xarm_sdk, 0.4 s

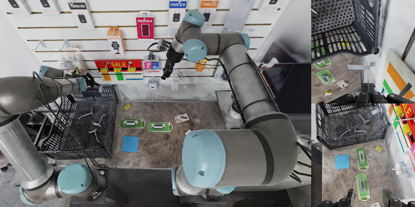R 469 -75 535, 1 32 -95, 98 -18 -5, 52. L 587 351 312, 24 -74 -63, 92 -3 39, 4. Camera -128 -32 1162, 55 0 -83, 0 -100 0
right.set_servo_cartesian([469.2, -75.3, 535.0, -176.8, -18.4, 78.9])
right.set_gripper_position(503)
left.set_servo_cartesian([586.8, 351.2, 311.6, 148.1, 42.3, 65.2])
left.set_gripper_position(38)

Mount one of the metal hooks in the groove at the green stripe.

right.set_servo_cartesian([469.1, -75.2, 535.1, -176.8, -18.4, 78.9])
left.set_servo_cartesian([612.8, 337.2, 364.0, 130.3, 46.9, 48.9])
left.set_gripper_position(0)
